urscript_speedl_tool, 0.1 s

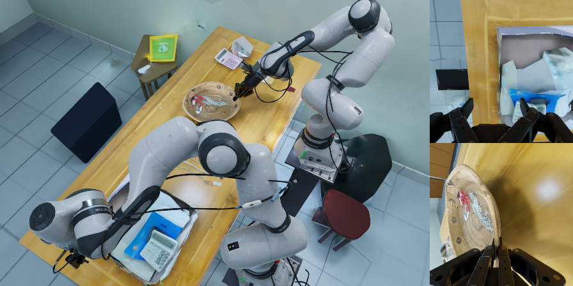R 97 1136 1031, -60 76 -25, 71 65 27, 8. L -419 1022 242, 1 100 2, 51 -3 86, 89. Camera 1229, -1 83 55, 100 1 0

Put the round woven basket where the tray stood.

speedl(in_tool([0.001, 0.206, -0.084, -0.02, 0.02, 0.00]), a=5) # right
rq_move(255) # right
speedl(in_tool([0.000, 0.000, 0.000, 0.00, 0.00, 0.00]), a=5) # left
rq_move(1) # left
